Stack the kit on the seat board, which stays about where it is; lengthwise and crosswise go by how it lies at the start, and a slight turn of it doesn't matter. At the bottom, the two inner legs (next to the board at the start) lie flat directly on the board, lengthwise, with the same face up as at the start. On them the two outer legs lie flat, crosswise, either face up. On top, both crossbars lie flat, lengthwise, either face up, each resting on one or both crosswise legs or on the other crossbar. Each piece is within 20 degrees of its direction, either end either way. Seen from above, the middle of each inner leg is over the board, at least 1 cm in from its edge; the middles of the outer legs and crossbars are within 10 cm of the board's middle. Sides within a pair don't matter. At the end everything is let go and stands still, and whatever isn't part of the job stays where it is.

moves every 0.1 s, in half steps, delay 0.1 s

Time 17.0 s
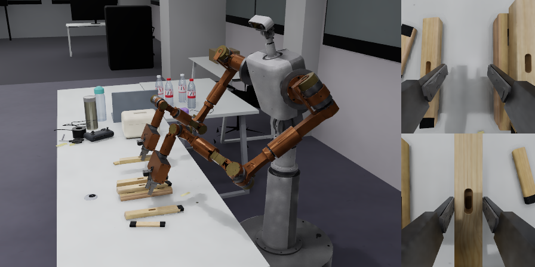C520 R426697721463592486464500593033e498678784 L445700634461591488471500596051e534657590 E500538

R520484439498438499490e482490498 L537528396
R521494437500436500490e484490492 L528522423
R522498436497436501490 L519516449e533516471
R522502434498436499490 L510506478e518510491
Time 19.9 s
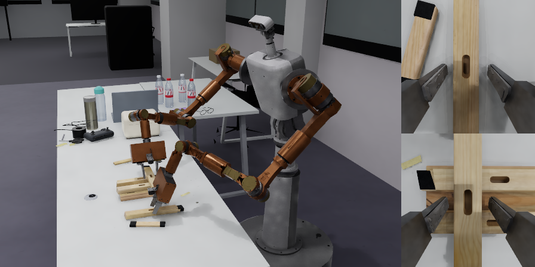C520 R443700672513592462405500469052e483662762 L451711618461591490475500597051e546663577 E500538

R478448533500512500500 L502508501500502500472
R458452568500526500500 L500504500501502498472
R444484597503544499500e510530546 L500502500501500498490
R437510610503554499500e522540554 L500500500498500499490
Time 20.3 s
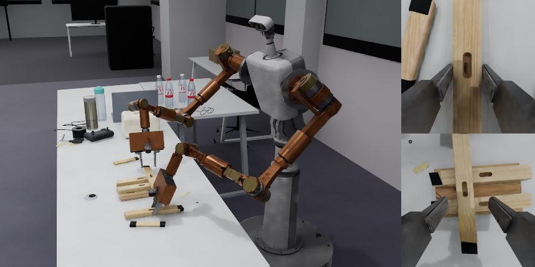C520 R438689679507591460402500482052e482663766 L451712618461591490475500597034e547663577 E500538

R435520615503558499500 L499474502500500500490
R437520616503556499500 L497450501
R436516611503556499500 L497424503500526500490
R435516615505558498500 L493404508499552502490
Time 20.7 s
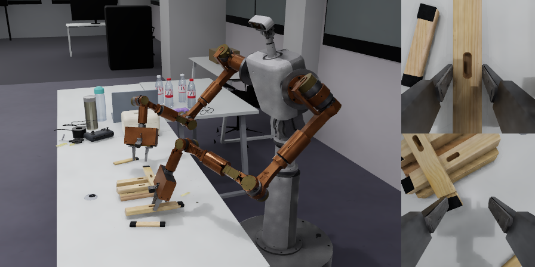C520 R424693703492592462403502524052e485670777 L451706619461592492480500598034e545661576 E500538

R435516615504558499500 L480414527499560502490e471462473
R435516615503558499500 L469430547500566500490e460460495
R435516615503556499500 L460458569502568501490
R435516617504556499500 L452480579502568501490
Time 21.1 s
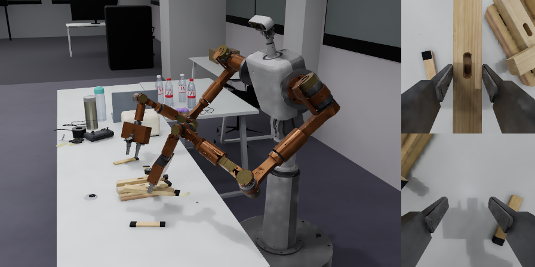C520 R411696727479593471422502563052e486673787 L447690626461592510527501596034e538653571 E500538

R441532605503546499500 L453494583500568500490
R447546594502534501500 L452498585500568500490
R472548556502518501500 L454500586502568501490
R493544521 L454498586502566501490
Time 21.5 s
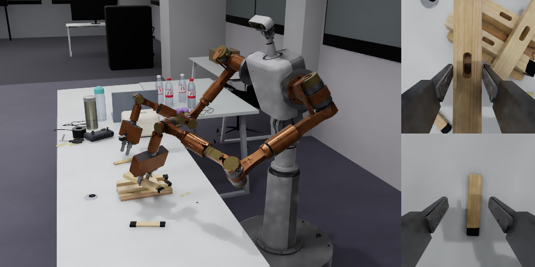C520 R398702748471594480445500583052e487675794 L437689643472592528572500570033e527643580 E500538

R499526504 L454500586500562500490
R499508502 L450498591500560500490
L459496577501532498490
L470494562500508500490
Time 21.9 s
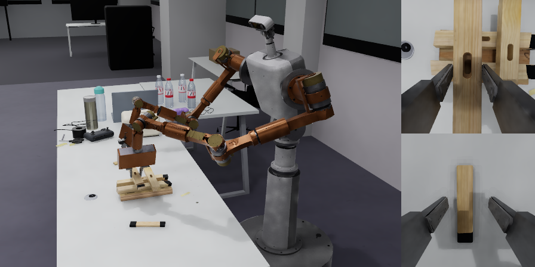C520 R398707751471594482446500584052e488676796 L427690660487592538595500532033e514631599 E500538

L486494535
L497498509
hold
hold
